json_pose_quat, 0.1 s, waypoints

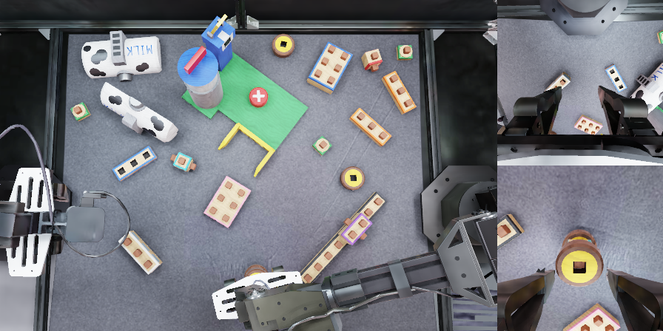R -133 -24 88, -1 0 -100, -25 97 1, 53. L -9 304 199, 0 -1 -100, 100 -1 0, 53. Camera 2 -9 844, 12 0 -99, 0 -100 0
{"right": {"position": [-0.133, -0.024, 0.088], "rotation": [0.005, 0.124, -0.992, -0.003], "gripper": 0.053}, "left": {"position": [-0.009, 0.304, 0.199], "rotation": [0.004, 0.709, 0.705, -0.005], "gripper": 0.053}}

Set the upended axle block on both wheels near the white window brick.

{"right": {"position": [-0.135, -0.024, 0.104], "rotation": [0.006, 0.122, -0.993, -0.008], "gripper": 0.054}, "left": {"rotation": [0.004, 0.710, 0.704, -0.003], "gripper": 0.054}}
